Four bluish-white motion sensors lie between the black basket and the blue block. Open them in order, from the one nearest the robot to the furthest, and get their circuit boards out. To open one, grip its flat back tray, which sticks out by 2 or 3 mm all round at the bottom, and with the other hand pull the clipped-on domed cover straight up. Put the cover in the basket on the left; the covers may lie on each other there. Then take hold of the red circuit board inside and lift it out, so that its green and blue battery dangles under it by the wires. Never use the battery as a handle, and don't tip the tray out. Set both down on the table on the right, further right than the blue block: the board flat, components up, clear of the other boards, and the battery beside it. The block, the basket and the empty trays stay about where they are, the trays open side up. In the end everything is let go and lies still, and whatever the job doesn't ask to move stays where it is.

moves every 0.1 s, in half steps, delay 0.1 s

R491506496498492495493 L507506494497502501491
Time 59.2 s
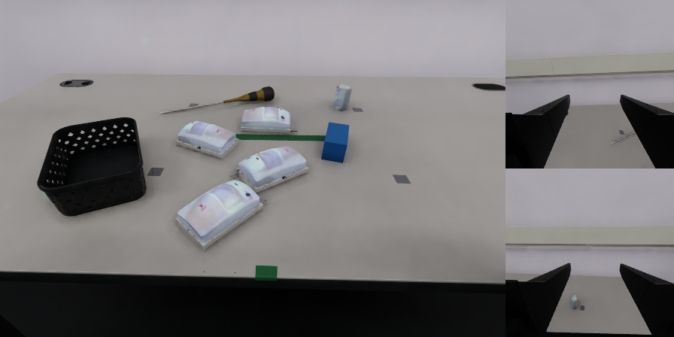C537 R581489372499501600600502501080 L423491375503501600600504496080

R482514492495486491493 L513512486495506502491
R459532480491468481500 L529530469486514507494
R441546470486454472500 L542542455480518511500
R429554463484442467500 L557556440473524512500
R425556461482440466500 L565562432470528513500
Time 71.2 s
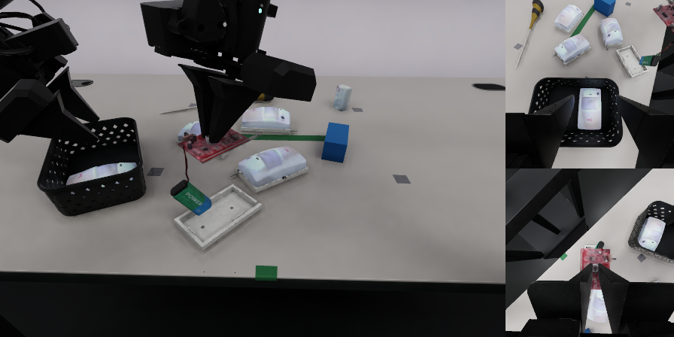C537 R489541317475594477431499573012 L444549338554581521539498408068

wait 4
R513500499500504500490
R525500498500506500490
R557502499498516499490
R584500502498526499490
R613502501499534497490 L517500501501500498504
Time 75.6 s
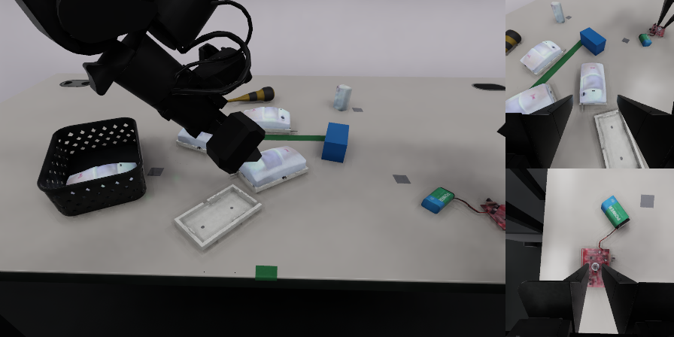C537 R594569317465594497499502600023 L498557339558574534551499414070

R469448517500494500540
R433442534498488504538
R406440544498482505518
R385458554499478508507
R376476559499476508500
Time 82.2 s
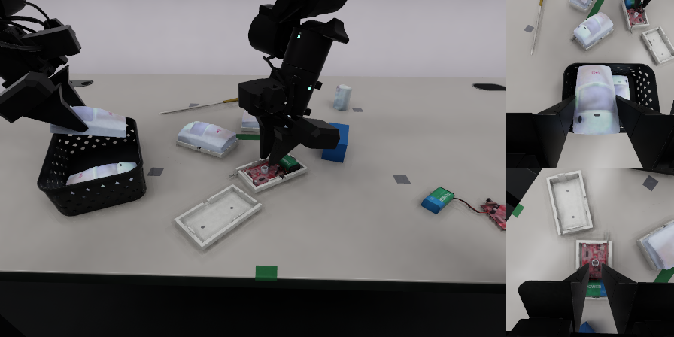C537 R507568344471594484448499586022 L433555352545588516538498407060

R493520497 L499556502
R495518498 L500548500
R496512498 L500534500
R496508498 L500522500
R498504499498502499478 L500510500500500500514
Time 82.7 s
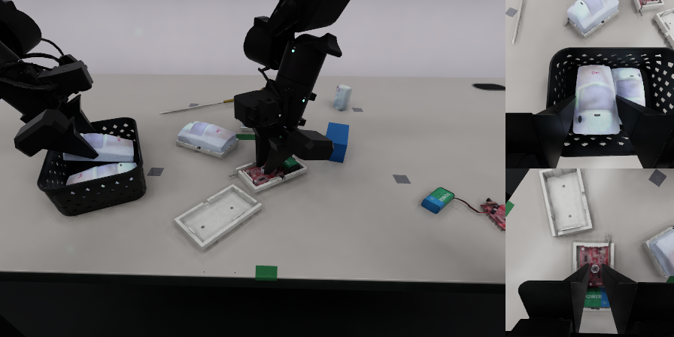C537 R505572343471594484448499586022 L433566352545588516537498407060

R500502500498502499478 L499504502500500500508
R502500501500500500489 L500500500500500500505
R500500500500500500489
R501502498500500500489
hold
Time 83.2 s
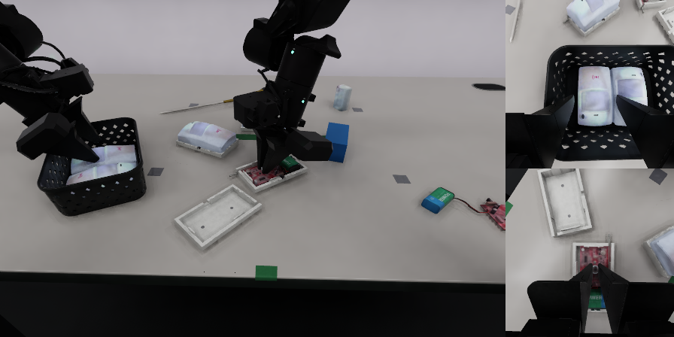C537 R505572343471594484449499586012 L433566352545588516537498407068

R500490500 L498486499
R501480498 L498472499
R502466501 L500448500
R503458503 L501432498499500497500
R509442508 L516434503505500489500
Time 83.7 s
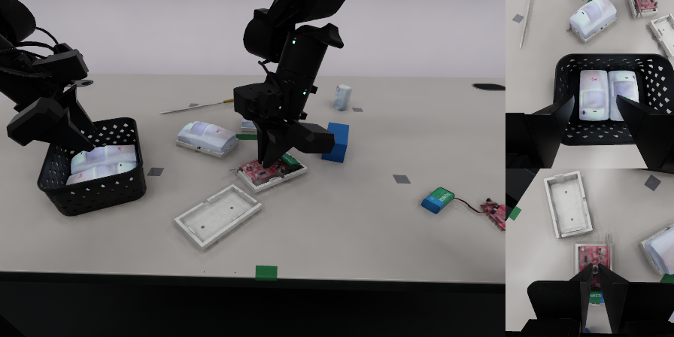C537 R506567344471594484449499586012 L432557352546587516537497407068

R517430512 L534446502508500482500
R511426514 L534468502507500484500
R504428511 L523482501503500488500
R496430509 L511494500502500495500
R495432507 L504496500
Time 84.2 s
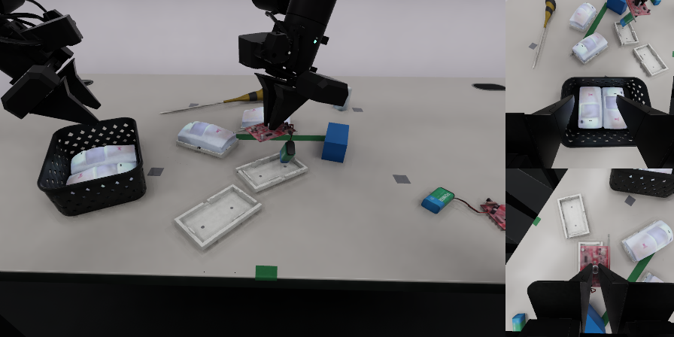C537 R507549347471594484449499586012 L439549353555581520537498407068

R495448507
R496462505
R499482502
R500494500
hold
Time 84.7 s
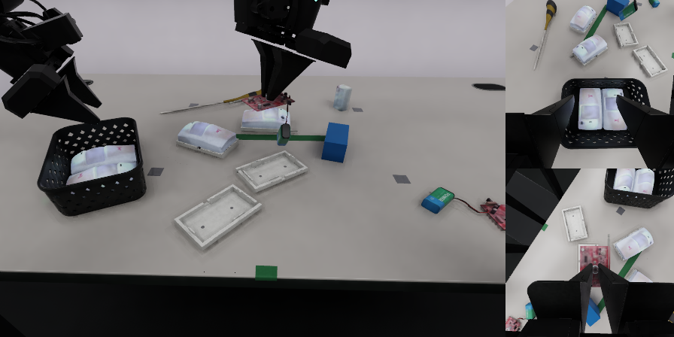C537 R507541348471594484449499586012 L439549353555581520537498407068

hold
hold
hold
R513492499500506500490
R525488498498510499490
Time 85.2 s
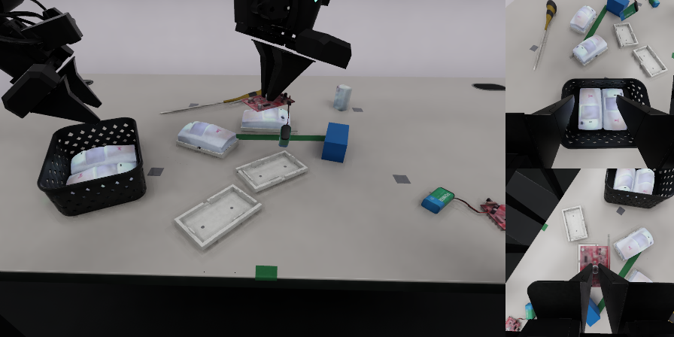C537 R507541347471594484449499586012 L439549353555581521537498407068

R558478497498522499490
R586470494496532498490
R617478492496544498490 L509502508500510500504
R632488492496550498490 L521502516500520500500
R641500492495550498490 L543502527500538500500
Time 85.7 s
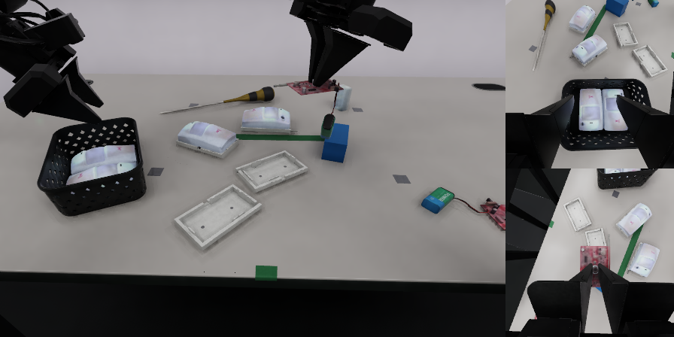C537 R530535346468594491478502598012 L440549354556581517531498405070

R641502492496546498490 L558504536498550499500
R637508490498526499490 L568506545500558500500
R634510493501510498490 L568508545500558500500
R633512495 L572508549501558498500
R634512493 L574510550498556499500
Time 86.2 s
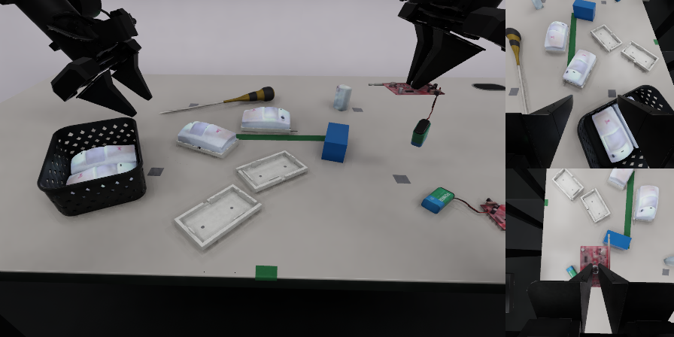C537 R564536344467594497499503600012 L457551366558580489484498401071

R634512493 L571514546498548499500
R631514494 L566514544500542500500
R631514494 L545512533500528500500
R633514495 L528508521500516500500
R627512494 L512504507500506500500
